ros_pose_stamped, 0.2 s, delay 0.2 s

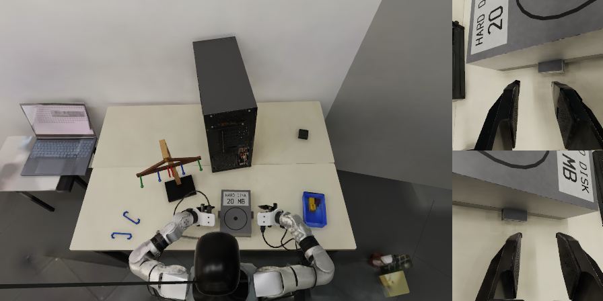R 294 -157 55, 48 60 -64, 83 -6 56, 31. L 295 47 51, 43 -62 -65, -83 2 -56, 29. Camera -83 -37 1147, 53 2 -85, -1 -100 -3
right_pose: {position: {x: 0.2940, y: -0.1570, z: 0.0545}, orientation: {x: -0.592, y: -0.686, z: -0.422, w: 0.017}}
right_gripper: {position: 0.0313}
left_pose: {position: {x: 0.2953, y: 0.0469, z: 0.0509}, orientation: {x: 0.565, y: -0.712, z: 0.416, w: 0.028}}
left_gripper: {position: 0.0291}

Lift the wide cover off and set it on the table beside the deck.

right_pose: {position: {x: 0.2949, y: -0.1521, z: 0.0552}, orientation: {x: -0.577, y: -0.698, z: -0.424, w: 0.016}}
right_gripper: {position: 0.0319}
left_pose: {position: {x: 0.2954, y: 0.0469, z: 0.0510}, orientation: {x: 0.565, y: -0.712, z: 0.416, w: 0.028}}
left_gripper: {position: 0.0280}
